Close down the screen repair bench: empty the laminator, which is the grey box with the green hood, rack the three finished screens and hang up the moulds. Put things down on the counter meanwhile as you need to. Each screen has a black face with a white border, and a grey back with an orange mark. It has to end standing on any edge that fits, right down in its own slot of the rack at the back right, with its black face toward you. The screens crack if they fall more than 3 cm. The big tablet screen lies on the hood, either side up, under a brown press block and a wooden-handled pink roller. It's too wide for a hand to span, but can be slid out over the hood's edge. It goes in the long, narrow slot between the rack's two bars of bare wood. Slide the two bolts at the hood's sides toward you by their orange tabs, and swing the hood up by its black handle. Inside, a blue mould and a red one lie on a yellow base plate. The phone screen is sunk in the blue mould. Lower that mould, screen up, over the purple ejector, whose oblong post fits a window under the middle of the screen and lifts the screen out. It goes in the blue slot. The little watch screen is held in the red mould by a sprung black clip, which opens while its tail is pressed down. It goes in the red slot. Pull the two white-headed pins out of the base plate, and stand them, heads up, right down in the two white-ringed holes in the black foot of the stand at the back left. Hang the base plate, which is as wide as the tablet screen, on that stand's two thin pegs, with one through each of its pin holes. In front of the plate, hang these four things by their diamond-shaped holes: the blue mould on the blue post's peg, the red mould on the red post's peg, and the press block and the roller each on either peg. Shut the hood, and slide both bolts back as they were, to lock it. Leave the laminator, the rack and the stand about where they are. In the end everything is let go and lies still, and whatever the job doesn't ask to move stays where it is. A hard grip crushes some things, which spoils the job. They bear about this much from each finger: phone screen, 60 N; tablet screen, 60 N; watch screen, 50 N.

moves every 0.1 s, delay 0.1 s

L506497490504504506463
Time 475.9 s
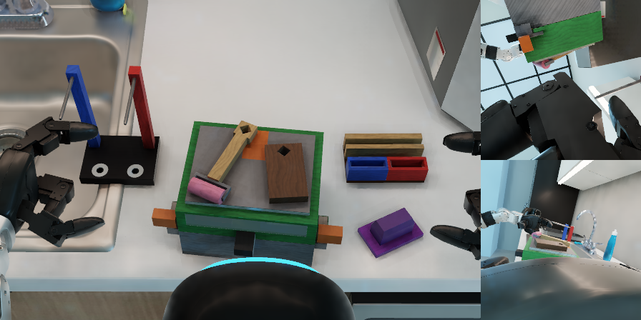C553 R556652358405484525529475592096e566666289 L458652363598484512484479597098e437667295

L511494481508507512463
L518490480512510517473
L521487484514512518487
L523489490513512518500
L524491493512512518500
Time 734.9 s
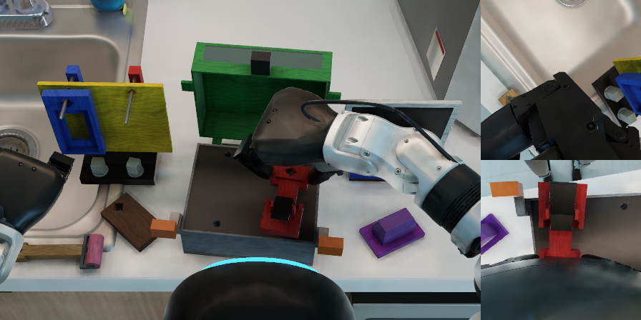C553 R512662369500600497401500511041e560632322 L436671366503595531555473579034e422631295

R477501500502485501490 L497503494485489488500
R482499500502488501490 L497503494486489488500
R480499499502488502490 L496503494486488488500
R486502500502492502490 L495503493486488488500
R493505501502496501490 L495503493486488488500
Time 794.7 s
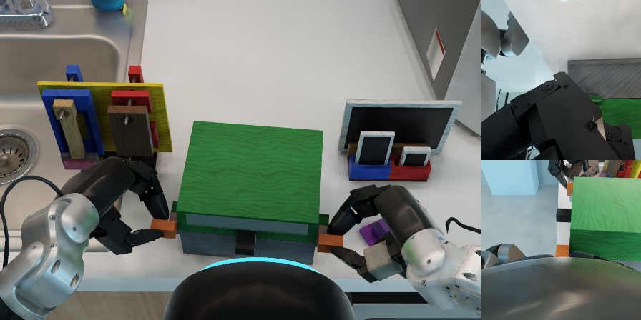C553 R527668348410543502501499600014e579629300 L474668354577561484518502598014e429651304

R501500508 L501500507
R501500508 L501500507
R501500508 L501500508
R501500509 L501500508
R501500507 L501500505
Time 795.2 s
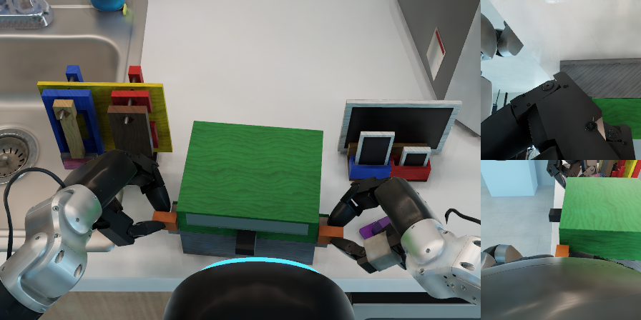C553 R527668351409542502502499600014e578630302 L474668357577561485518502598014e430651306

R501500504 L501500503
R500500502 L501500501
R500500502501499500523 L501500501500501500522
R500500502501499500523 L501500501500501500522
R500500502501500500514 L501500501500500500514
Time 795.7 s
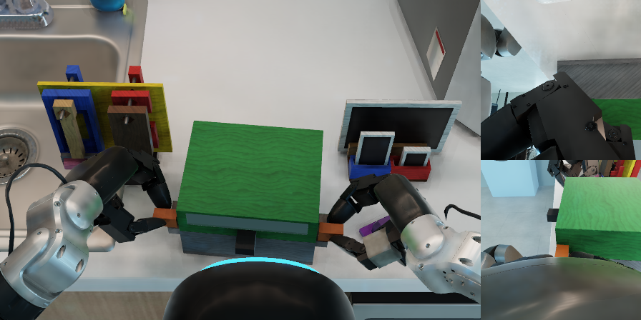C553 R526668351409542500500501600017e578630302 L474668358577561483519503598018e431651307

R503499503502501499510 L498498502501499500510
R503499503502501499508 L498498501501499500507
R502500502501501500506 L498498501501499500506
R501500501500501500505 L499499501501499500505
R501499500500501500505 L499500500500500501505
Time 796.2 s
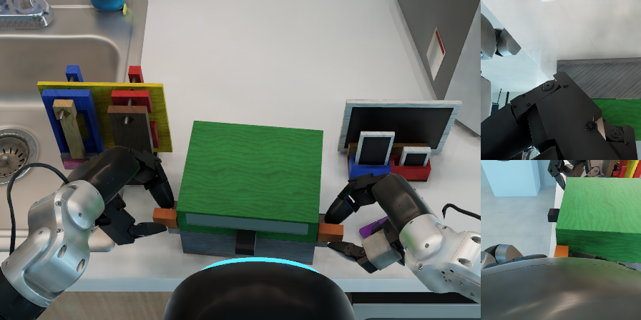C553 R526668351409542500500500600025e578630302 L475668358577561484519502598025e431651307

R500499500500500500505 L499500500500500501505
R500499500500500500505
hold
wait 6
R510495500 L493494500
R520491500 L485488499
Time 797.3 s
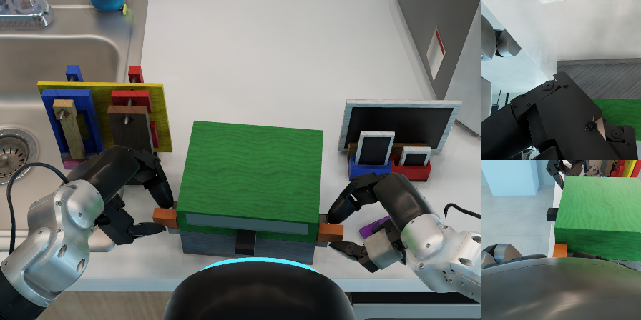C553 R527668351409542501500500600026e578630301 L474668358577562484519502598026e430650306

R526485495 L477488492500499499500
R524485491 L476493486
R521486488 L478496483498499498500
R509492491 L490494490
R507494492 L495490493
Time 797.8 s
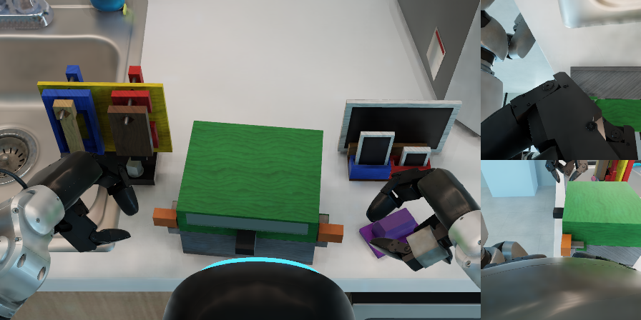C553 R538662349409542502502500600026e581623293 L464665354577562484517504599026e426647300

R507495492 L497487493501502499500
R509495492 L495488492
R507496493 L496490493
R506497494 L497492494
R506498495 L497493495500500498500
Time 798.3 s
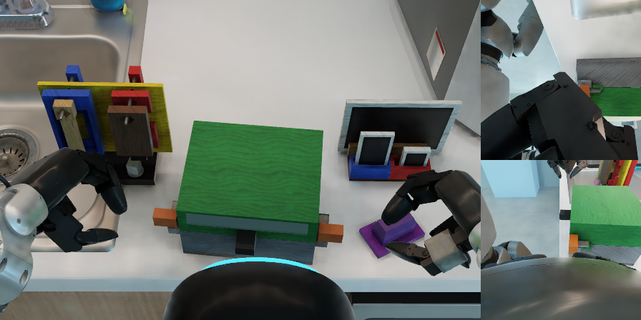C553 R541659346409542502501499600026e581620288 L462660352576563484518503598026e424644297

R506498495 L497494495
R506498495 L497493495
R506498496 L497494495500501499500
R503500497 L498497497
R502502498 L499499498
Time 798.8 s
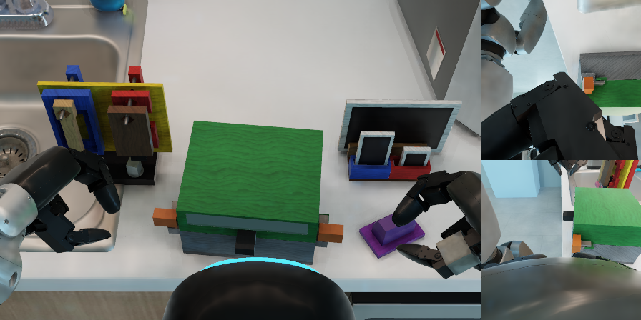C553 R543657344409542501501499600026e581618285 L461658350577562484519502598026e423643295

R502503499
R502503499
R502503499
R501503499
R501502499
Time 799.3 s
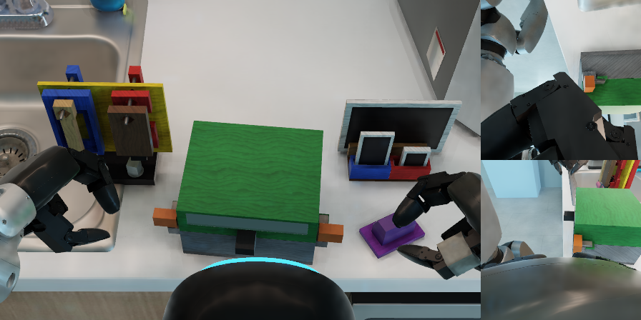C553 R543657344409542501501499600026e581618285 L461657350577562484519502598026e423643295

hold
hold
hold
hold
hold
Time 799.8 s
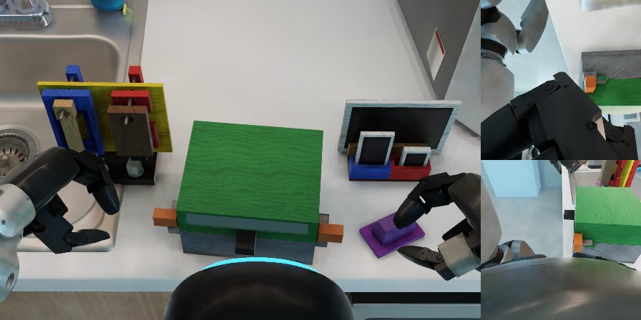C553 R544658344409542501501499600026e581618285 L461657349577561484519502598026e423643295

hold
hold
hold
hold
hold
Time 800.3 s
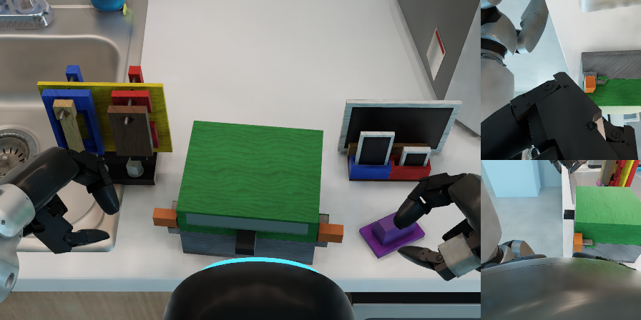C553 R544658344409542501501499600026e581618285 L461657350577561484519502598026e423643295

hold
hold
hold
hold
hold
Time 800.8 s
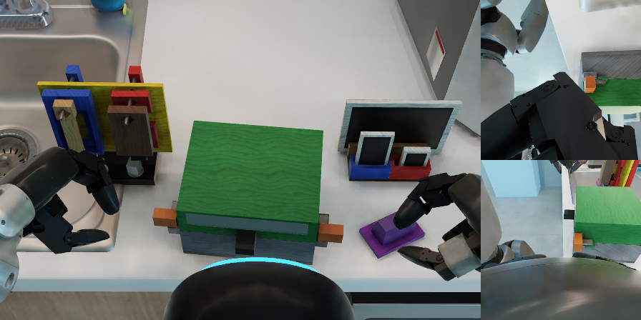C553 R544658344409542501501499600026e581618285 L461657350577561484519502598026e423643295

done
